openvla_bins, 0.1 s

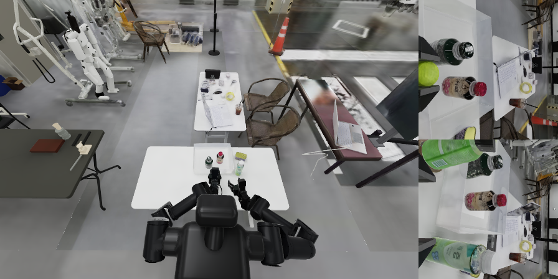R 182 303 1222, -21 -43 88, 97 -16 15, 67. L 42 231 1232, 5 -45 89, 100 6 -3, 30. Camera 1290, 1 -62 -78

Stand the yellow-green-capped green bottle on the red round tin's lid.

128 128 128 128 128 128 163 128 128 128 128 128 129 148
